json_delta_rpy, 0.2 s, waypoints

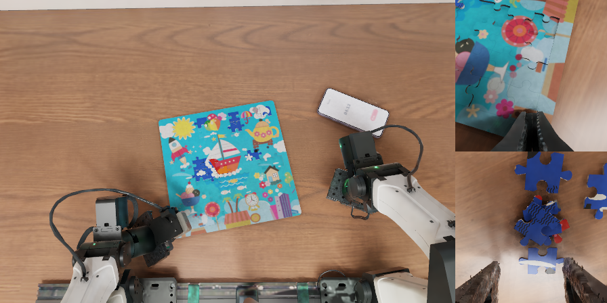R 222 -236 27, 14 -11 -98, -36 -93 5, 50. L 138 157 20, 28 -60 -75, -90 -43 1, 0. Camera 27 30 890, 33 1 -95, 0 -100 -2

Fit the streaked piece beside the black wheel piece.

{"right": {"position": {"x": -3.4, "y": -5.3, "z": -0.3}, "rotation": {"roll": -0.7, "pitch": -0.7, "yaw": -0.8}}, "left": {"position": {"x": -10.1, "y": 5.7, "z": -10.5}, "rotation": {"roll": 2.8, "pitch": 2.9, "yaw": 0.6}}}
